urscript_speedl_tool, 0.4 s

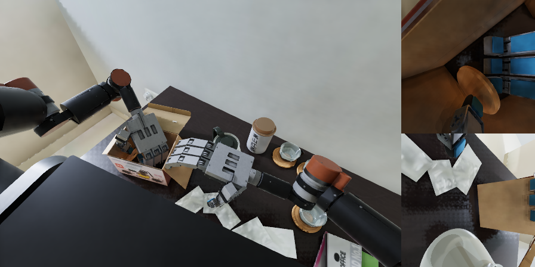R 4 592 245, -24 97 2, 54 15 -83, 142, tips -101 -34 149, -165 -202 125, -135 -220 124, -108 -241 120. L -253 636 389, -44 86 26, 80 51 -32, 13, tips -99 72 131, -87 96 122, -60 109 119, -33 120 109. Base. Head 24 52. Camera 682, 0 79 61, 100 0 0

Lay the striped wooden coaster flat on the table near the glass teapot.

speedl(in_tool([0.000, 0.000, 0.000, 0.00, 0.00, 0.00]), a=5) # right
rq_move(0) # right
set_thumb([0.000, 0.000, 0.000]) # right
set_index([0.000, 0.000, 0.000]) # right
set_middle([0.000, 0.000, 0.000]) # right
set_ring([0.000, 0.000, 0.000]) # right
speedl(in_tool([-0.005, 0.003, 0.007, -0.02, 0.00, -0.01]), a=5) # left
rq_move(235) # left
set_thumb([0.001, 0.004, -0.003]) # left
set_index([0.007, -0.012, -0.012]) # left
set_middle([0.006, -0.012, -0.011]) # left
set_ring([0.005, -0.011, -0.013]) # left
set_base([0.000, 0.000, 0.000])
set_head([0.00, 0.00])
